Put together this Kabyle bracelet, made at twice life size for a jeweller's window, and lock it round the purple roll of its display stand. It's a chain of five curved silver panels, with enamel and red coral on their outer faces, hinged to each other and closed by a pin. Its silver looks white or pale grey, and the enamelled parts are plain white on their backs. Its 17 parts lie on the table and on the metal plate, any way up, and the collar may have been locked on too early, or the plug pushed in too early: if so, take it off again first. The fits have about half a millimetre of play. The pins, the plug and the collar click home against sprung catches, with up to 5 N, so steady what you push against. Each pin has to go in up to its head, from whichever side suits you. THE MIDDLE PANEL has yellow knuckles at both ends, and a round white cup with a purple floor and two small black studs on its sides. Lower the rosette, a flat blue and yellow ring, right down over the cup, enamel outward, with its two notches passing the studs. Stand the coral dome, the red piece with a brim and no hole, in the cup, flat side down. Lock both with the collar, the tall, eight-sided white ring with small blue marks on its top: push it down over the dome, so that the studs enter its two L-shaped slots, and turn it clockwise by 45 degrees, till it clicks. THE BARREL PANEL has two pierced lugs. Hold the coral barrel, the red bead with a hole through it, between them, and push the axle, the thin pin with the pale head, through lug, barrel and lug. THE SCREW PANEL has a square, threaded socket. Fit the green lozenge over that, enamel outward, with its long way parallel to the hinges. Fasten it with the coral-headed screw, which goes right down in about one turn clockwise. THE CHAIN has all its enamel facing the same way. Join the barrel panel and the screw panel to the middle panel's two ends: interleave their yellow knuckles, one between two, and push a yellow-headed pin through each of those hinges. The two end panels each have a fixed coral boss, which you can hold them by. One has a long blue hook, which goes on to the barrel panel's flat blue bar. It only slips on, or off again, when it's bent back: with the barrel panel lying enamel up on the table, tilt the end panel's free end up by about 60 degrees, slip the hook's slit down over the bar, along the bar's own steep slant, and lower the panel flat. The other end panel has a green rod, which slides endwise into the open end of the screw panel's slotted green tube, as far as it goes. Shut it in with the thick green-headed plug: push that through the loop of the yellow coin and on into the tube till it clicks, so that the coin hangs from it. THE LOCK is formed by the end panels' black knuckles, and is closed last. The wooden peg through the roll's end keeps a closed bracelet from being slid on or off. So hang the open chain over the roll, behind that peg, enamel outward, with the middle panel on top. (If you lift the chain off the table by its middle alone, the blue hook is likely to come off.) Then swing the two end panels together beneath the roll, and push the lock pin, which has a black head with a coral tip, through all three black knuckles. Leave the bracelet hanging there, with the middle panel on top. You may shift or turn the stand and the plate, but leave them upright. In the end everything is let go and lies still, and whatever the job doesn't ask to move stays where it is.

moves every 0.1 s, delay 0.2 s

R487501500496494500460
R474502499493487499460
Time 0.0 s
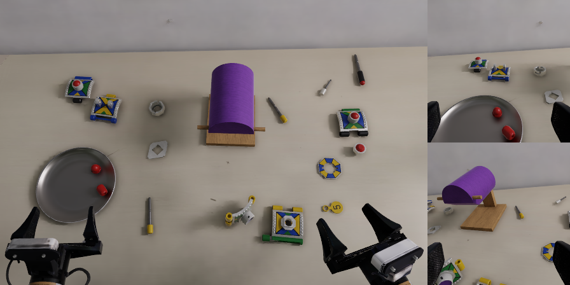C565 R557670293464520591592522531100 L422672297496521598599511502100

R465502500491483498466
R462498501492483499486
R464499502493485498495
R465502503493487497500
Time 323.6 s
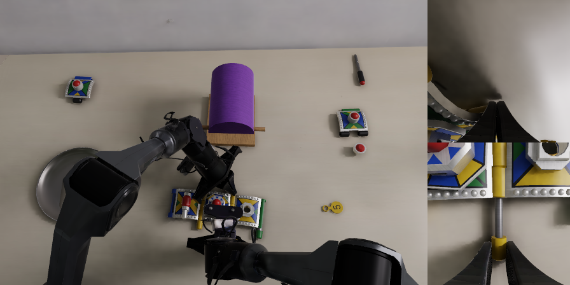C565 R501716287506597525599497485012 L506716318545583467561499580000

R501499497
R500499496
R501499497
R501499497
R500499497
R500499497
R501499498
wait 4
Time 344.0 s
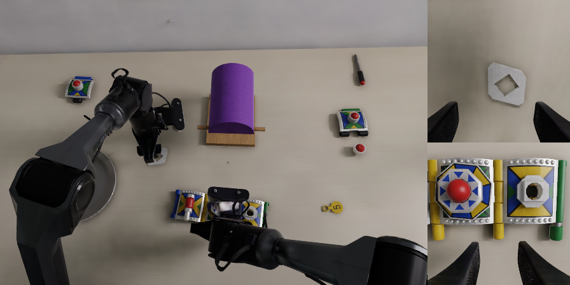C565 R504704292506597524599498485034 L455707345500600498514498401067

L502520495
L502520495
L502519494
L502518494
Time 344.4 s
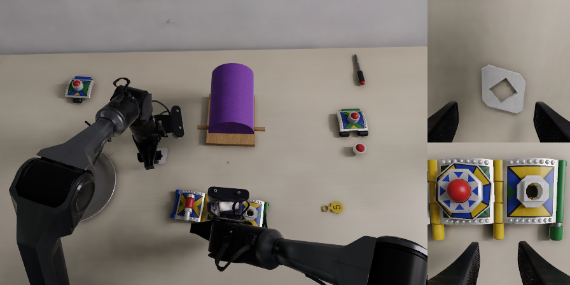C565 R504704292506597524599498485034 L455711345501600500514500401067

L503518494
L503518495
L503518495
L503515495
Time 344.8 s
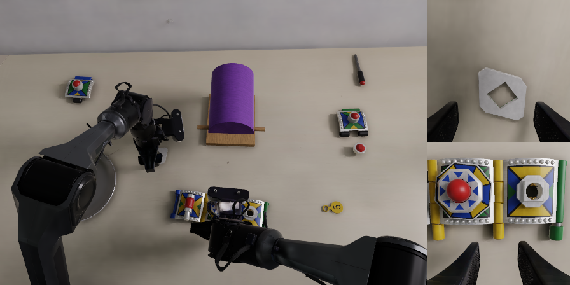C565 R504704292506597524599498485034 L455714344501600500514500401067

L503512495
L503510495
L502509495
L502507496
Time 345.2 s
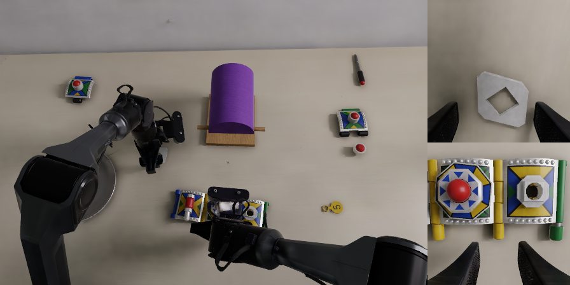C565 R504704292506597524599498485034 L455716344501600500514500401067

L501504498
L500502499
hold
hold
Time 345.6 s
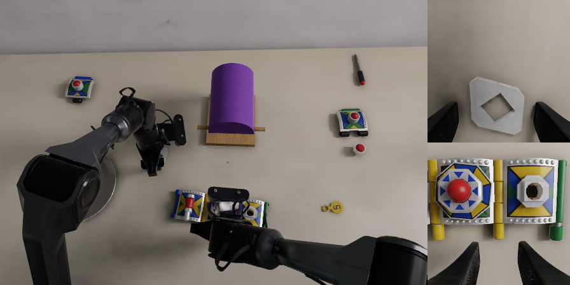C565 R504704292506597524599498485034 L455718343501600499514499401067

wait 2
L500501501
L500502501
L501503501
L501503502
L501503502
L501503502
L501503502
L501503502
L501503502
L501502501
L500502501
L501502501
L501502501
L500502501
L500502501
L500502500
L500501500499500500460
L500501500499500501460
L499501497498500501460
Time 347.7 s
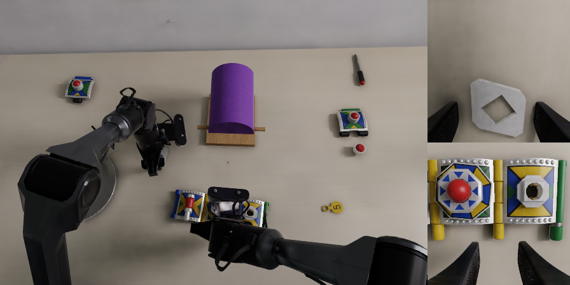C565 R504704292506597524599498485034 L456718344501600501514500401054

L499501496498500501460
L499489496498500501460
L499478496498500501460
L499468496
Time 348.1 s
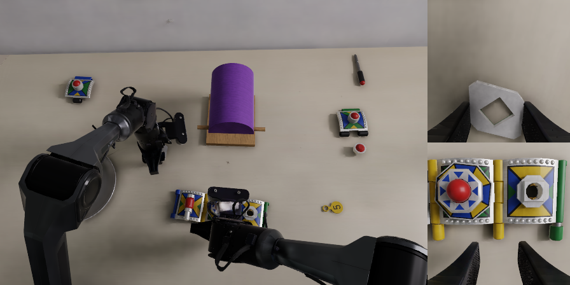C565 R504704292506597524599498485034 L456718345501600500514500401045

L499459500
L500463504503500499490
L500472505504500499490
L500481505504500499490
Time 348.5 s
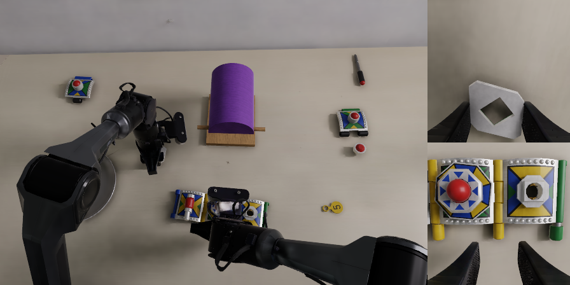C565 R504704292506597524599498485034 L456712342500600495514495401045

L499484505504500499490
L499484505504500499490
L499484505503500499490
L499487504
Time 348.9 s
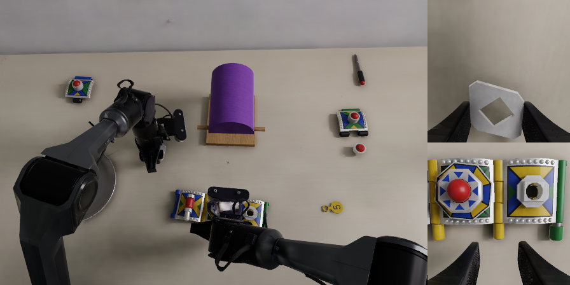C565 R504704292506597524599498485034 L456711343500600496514496401045

L499492503
L500496501
L500498501
hold
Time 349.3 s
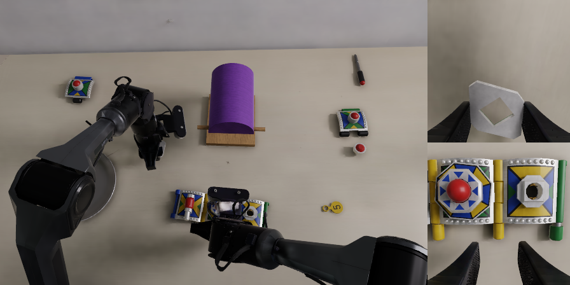C565 R504704292506597524599498485034 L456708343501600498514498401045

hold
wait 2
R498495512504494504540 L498496506507504502490
R495489524507489508540 L497491513514508504490
R494485532511483510535 L498487516519511504490
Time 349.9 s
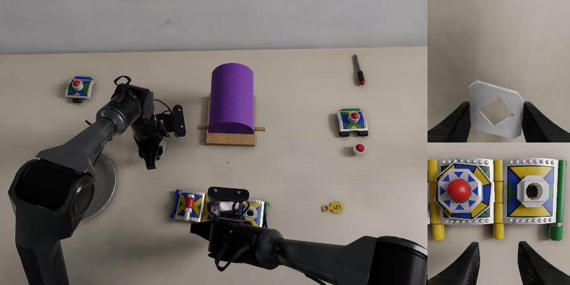C565 R504704293505597525599498485049 L456707343501600499514498401045

R495484536513481510515 L499486519521514505490
R497482534514480509505 L503484517521515505490
R498481532514480508500 L505483516521515504490
R499480528514480507500 L507481514521516504490
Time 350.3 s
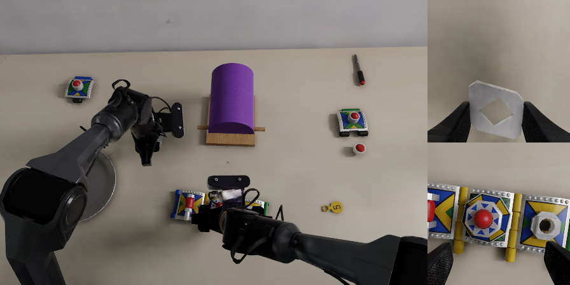C565 R502698303488593536599511503083 L455702349498598520502520402045

R499480526515480507500 L509480513520517503490
R500479523516480506500 L512479511520517503490
R500478521516480506500 L514478510520518503490
R500477518517480505500 L517477507519518502490
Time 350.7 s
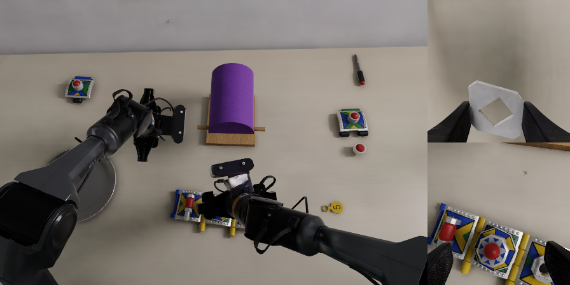C565 R501691312472584546595518525083 L457695354501591541485541410045

R501476516517480504500 L519476505519518502490
R501476512518480503500 L522475502518519501490
R502476510518480503500 L524475499518519501490
R502477506518481502500 L526475496518520500490
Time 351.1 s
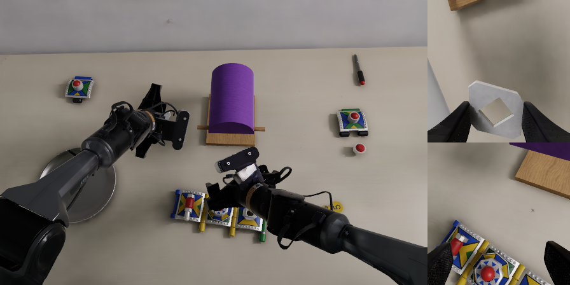C565 R502683318457573553587517547083 L461687356508581558468557424045

R503477504518481502500 L527475493518520500490
R503477501518481502500 L528476489517521500490
R504478498519481501500 L530476486517521499490
R503478495519482501500 L531476482516522499490
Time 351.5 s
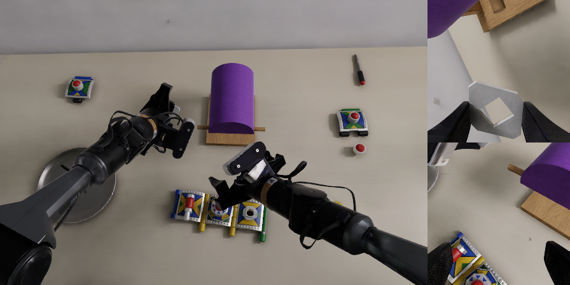C565 R503675320444561556575508565083 L468678355521569569455570445045

R504479493520482501500 L532477479516522499490
R504479491519483501500 L532478475515522499490
R504480489519483501500 L532479472514523498490
R504481486519483500500 L532480468514523498490
